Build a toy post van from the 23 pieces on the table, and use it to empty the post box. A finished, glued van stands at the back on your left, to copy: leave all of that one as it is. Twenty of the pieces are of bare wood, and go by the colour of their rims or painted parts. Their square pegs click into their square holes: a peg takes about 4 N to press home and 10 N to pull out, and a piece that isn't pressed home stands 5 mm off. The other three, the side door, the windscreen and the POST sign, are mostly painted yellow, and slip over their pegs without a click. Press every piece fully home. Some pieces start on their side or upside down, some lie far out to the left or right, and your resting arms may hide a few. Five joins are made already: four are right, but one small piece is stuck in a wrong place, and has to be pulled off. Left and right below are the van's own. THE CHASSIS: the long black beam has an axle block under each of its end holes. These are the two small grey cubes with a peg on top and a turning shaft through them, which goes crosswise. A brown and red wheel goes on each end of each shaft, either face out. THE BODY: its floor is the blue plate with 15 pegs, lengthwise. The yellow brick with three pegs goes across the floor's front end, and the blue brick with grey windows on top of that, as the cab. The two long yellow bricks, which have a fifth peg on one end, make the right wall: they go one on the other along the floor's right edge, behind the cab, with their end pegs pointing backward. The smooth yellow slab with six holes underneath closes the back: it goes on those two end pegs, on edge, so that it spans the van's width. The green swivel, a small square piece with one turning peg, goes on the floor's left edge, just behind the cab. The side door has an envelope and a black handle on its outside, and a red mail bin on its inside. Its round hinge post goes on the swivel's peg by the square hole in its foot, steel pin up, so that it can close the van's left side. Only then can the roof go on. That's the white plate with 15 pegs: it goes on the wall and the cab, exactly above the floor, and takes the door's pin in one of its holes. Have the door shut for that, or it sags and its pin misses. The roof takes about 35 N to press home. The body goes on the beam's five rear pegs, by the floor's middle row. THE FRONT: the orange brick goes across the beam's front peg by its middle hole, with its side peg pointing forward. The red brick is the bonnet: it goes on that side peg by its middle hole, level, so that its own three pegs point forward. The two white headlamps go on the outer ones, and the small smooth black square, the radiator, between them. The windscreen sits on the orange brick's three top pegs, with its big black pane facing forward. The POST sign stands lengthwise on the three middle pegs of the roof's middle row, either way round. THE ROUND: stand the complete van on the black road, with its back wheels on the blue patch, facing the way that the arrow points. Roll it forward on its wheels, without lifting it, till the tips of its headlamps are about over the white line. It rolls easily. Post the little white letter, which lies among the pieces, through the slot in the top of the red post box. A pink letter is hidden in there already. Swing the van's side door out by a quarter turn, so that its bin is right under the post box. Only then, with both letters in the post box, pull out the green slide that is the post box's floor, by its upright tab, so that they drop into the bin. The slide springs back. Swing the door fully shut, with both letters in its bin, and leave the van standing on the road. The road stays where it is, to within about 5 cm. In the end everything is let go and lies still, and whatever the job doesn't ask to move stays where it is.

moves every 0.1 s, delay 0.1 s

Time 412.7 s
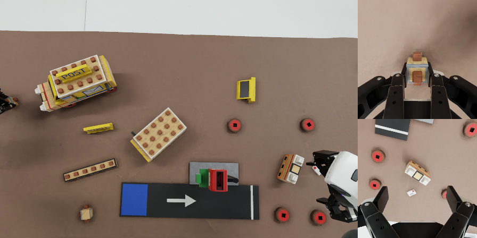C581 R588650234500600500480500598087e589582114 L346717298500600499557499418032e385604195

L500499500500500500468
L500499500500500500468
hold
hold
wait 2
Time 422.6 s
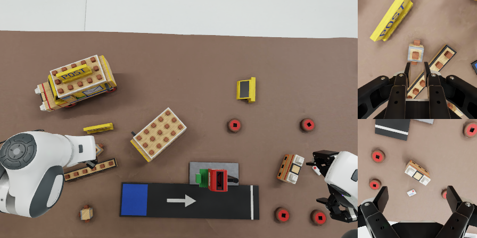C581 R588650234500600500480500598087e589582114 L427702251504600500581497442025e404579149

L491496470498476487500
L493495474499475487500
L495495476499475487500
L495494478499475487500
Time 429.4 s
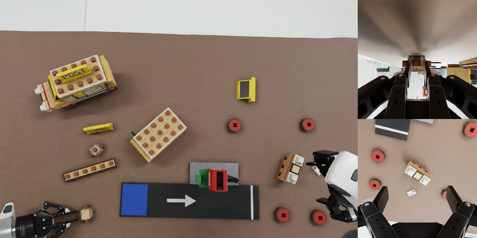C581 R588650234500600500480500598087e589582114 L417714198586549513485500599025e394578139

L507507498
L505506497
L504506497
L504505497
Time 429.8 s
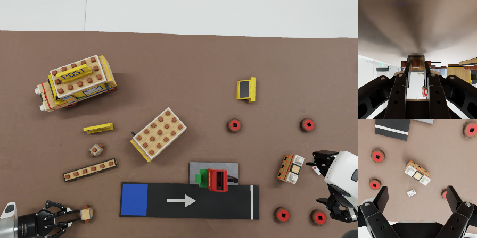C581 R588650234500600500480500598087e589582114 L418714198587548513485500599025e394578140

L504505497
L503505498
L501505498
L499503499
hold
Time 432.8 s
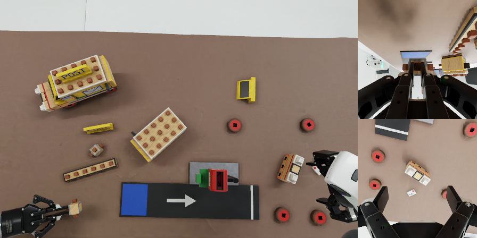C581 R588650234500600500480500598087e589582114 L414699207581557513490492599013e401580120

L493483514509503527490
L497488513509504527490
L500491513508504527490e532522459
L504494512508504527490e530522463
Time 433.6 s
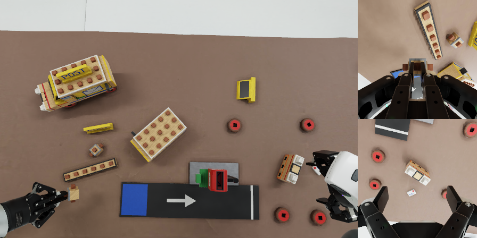C581 R588650234500600500480500598087e589582114 L415692219546587519511473596013e415588101

L506500508506505528490
L507500508505505528490
L507499509505506528490
L508498510505506528490
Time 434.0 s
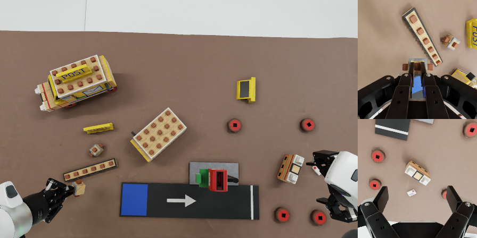C581 R588650234500600500480500598087e589582114 L420693223521595522527473592013e419591098

L509499510505506528490e530514493
L510500509504506527490e532515495
L509501508503505528490
L507502506502505529490
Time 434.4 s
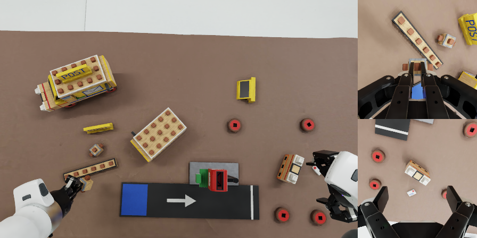C581 R588650234500600500480500598087e589582114 L426693226502597525541477588013e424593097

L508502505502505529490
L509504500502505529490
L510506495501504529490
L513512487501503526490
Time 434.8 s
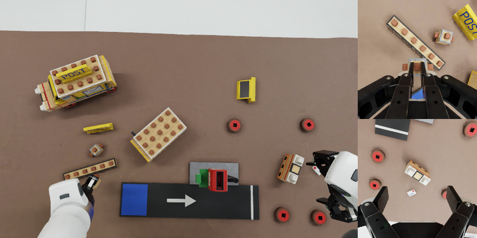C581 R588650234500600500480500598087e589582114 L434695227478594527554489583013e432596097

L512515482501501523490
L505511485501500518490
L498512489501498513490
L493513494501497509490
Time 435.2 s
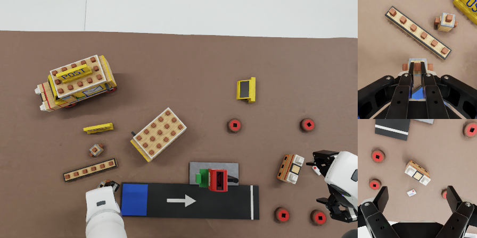C581 R588650234500600500480500598087e589582114 L441700222466590528559497581013e436599095

L492515496501496507490
L491516498501497506490
L491516500501497505490
L491515502501497504490
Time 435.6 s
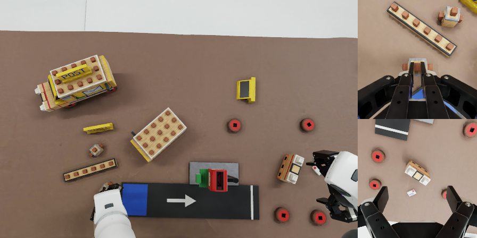C581 R588650234500600500480500598087e589582114 L442704220462588528559499581013e438601095

L491513502501497503490
L491514501501497502490
L492515500500497501490
L493515500
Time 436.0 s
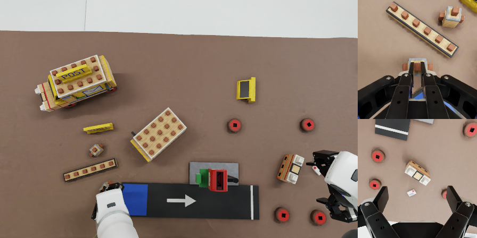C581 R588650234500600500480500598087e589582114 L441706221461587529559499581013e440601096

L494516499e510502507
L494517499e510502507
L494515499
L494512499
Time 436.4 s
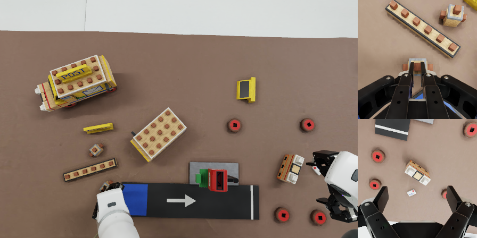C581 R588650234500600500480500598087e589582114 L441708221460587529558499581013e441602096

L494510499
L494509499
L494509499
L494509499
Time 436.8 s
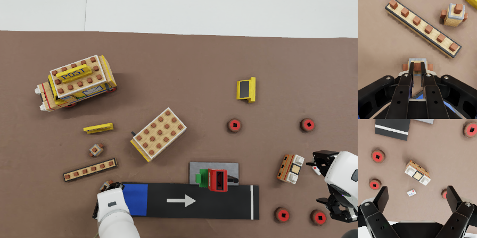C581 R588650234500600500480500598087e589582114 L441709221460587529558499582013e442602096

L495508500
L496505500
L499503500
hold
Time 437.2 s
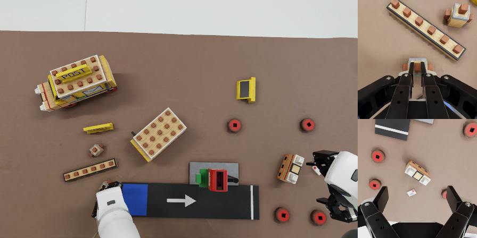C581 R588650234500600500480500598087e589582114 L439710221459587528557500582013e443602097

hold
hold
L501500499500500500514
L501500499500500500511
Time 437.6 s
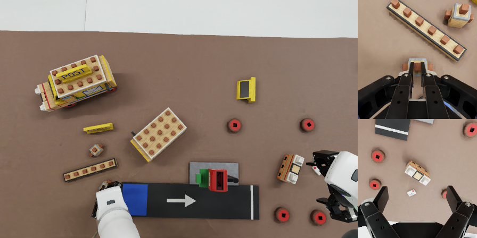C581 R588650234500600500480500598087e589582114 L439711221459587528557500582013e443602098

L501500499500500500511
hold
hold
hold
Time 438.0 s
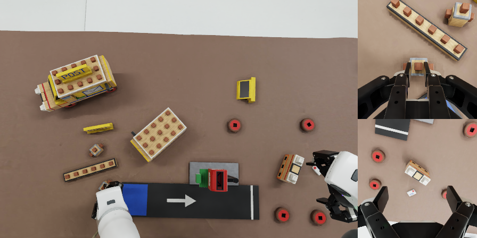C581 R588650234500600500480500598087e589582114 L439711221459587528557500582024e443602098

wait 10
L503491498
L507483495
L501475499496505498540
L491470505491509497540
L480473511487515496540
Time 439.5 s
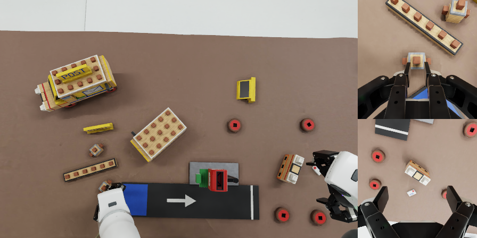C581 R588650234500600500480500598087e589582114 L442708220462588528558499581031e440601097

L473482515485517495540
L473493514483519493535
L475502511482520492523
L477506511482521491511
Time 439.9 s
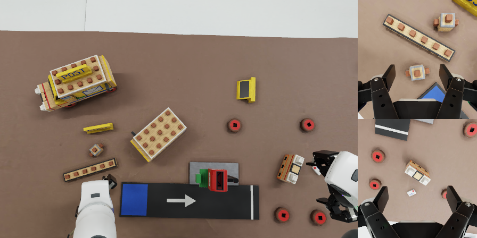C581 R588650234500600500480500598087e589582114 L434700225473594522572505569085e435595102

L478508513482522491500
L480508515484523490500
L481508518485523489500
L479509521486523488500
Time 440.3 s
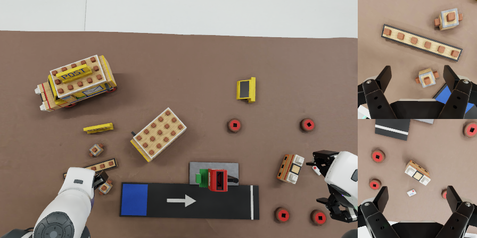C581 R588650234500600500480500598087e589582114 L429701227484598513583507555085e429588111

L478511522488521489500
L482511518490516491500
L487514515493512493500
L491515512495510496500
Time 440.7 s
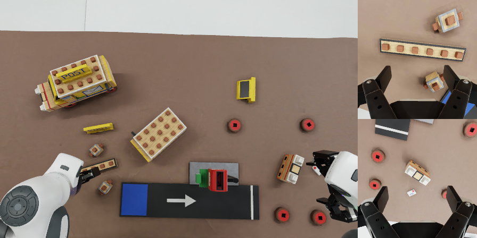C581 R588650234500600500480500598087e589582114 L423704232497600504593502538085e422582124

L492515510497508497500
L491513509497507498500
L490510508498506498500
L491509508498505499500
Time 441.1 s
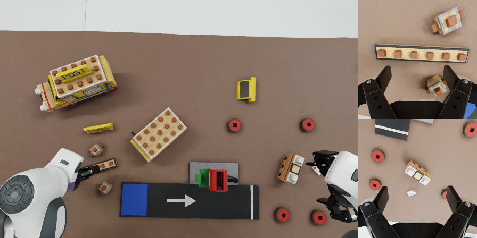C581 R588650234500600500480500598087e589582114 L422708233499600501594500534085e419580130

L492510507499504499500
L493511507499504500500
L493512506499504500500
L493510505499503500500
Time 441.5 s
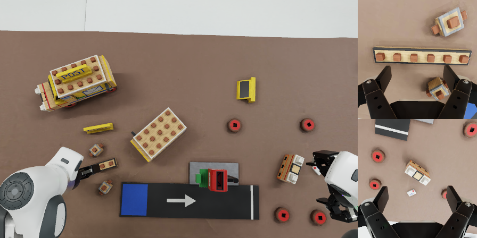C581 R588650234500600500480500598087e589582114 L422709234500600501595500533085e418580133

L493507504
L493505504
L492503504499503501500
L492503504500503501500
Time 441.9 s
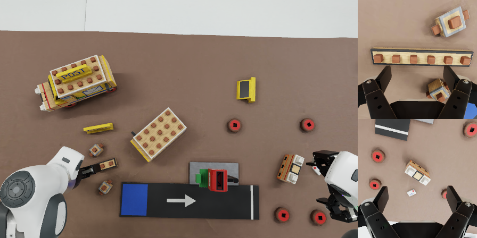C581 R588650234500600500480500598087e589582114 L422711234500600501595499532085e417580135

L493503504
L494503504
L497503503
L499502502
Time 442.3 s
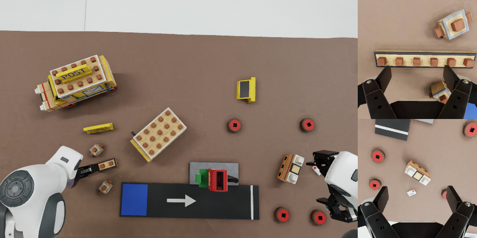C581 R588650234500600500480500598087e589582114 L420711234500600501595500531085e417580135

hold
L502499501
hold
hold
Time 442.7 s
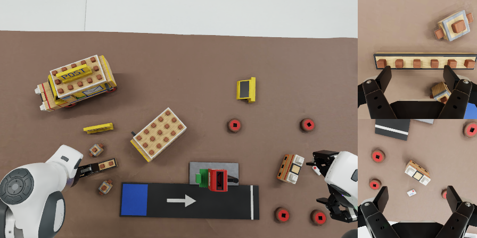C581 R588650234500600500480500598087e589582114 L421712235500600501595500530085e416579137

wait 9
L498501499
L497503499
L497507499
L498511499
L499512499
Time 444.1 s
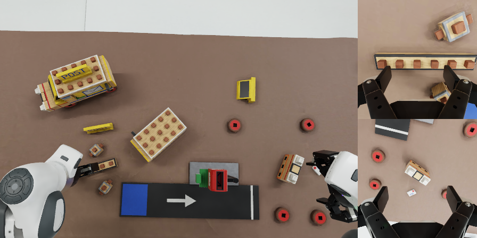C581 R588650234500600500480500598087e589582114 L420712235500600501595500530085e416579137

L500514500
L501515500
L501515500
L501515500
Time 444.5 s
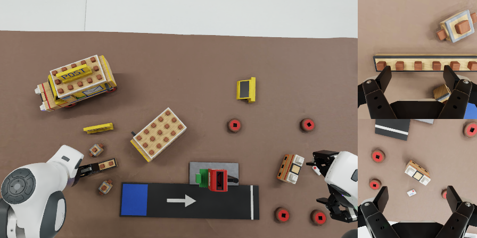C581 R588650234500600500480500598087e589582114 L420714235499600501596500529085e416579139

L501515500
L501512500
L501509500
L501507500
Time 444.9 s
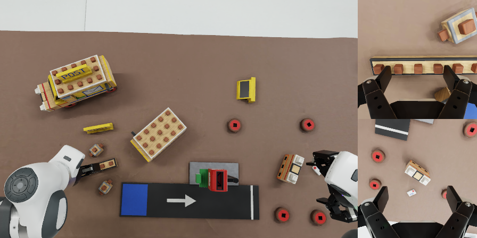C581 R588650234500600500480500598087e589582114 L420716235500600500596500529085e415579141

L501506500
L501505500
L501505500
L501505500
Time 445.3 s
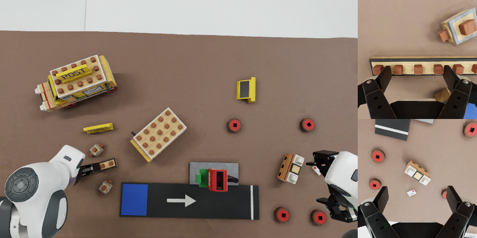C581 R588650234500600500480500598087e589582114 L420717235500600501596500529085e415579142

L501504500
L501503500
hold
hold
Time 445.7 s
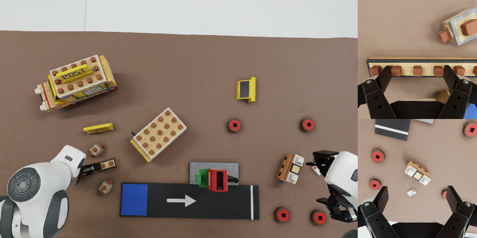C581 R588650234500600500480500598087e589582114 L420718235500600501595500530085e414579143

hold
hold
hold
L500499500499500500460
L500499500499500500460
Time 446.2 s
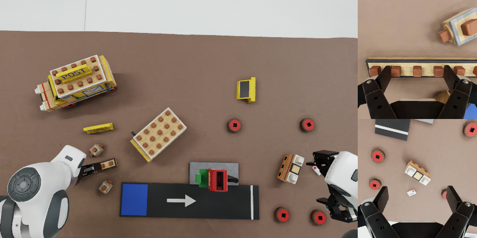C581 R588650234500600500480500598087e589582114 L420718235500600501595500530084e414579143

L500499500499500500460
L500499499499500500460
L500499499499500500460
L500499499499500500460
